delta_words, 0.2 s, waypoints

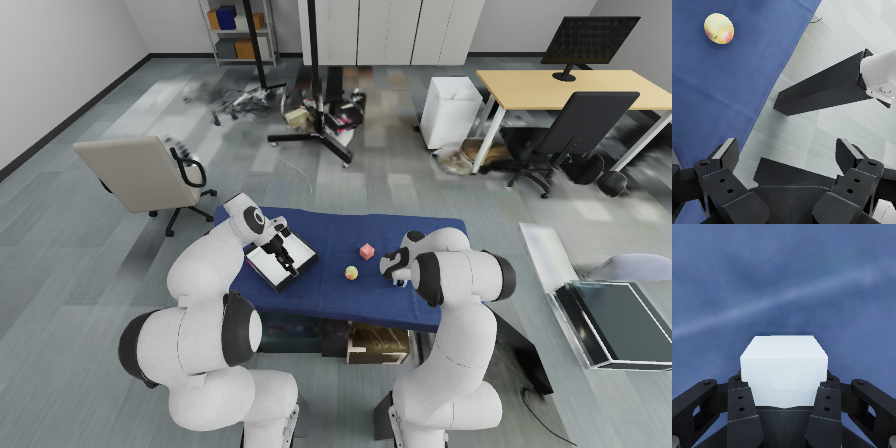R 288 1126 599, -1 100 0, -33 0 -95, 43. L -166 867 507, 51 81 -29, 30 -49 -82, 85. Camera 1149, -1 77 64, 100 1 0

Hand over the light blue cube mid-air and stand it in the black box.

R up 9 tipaway 0 close 40 L right 13 down 9 away 20 tipnear 7 ccw 5 tipright 6
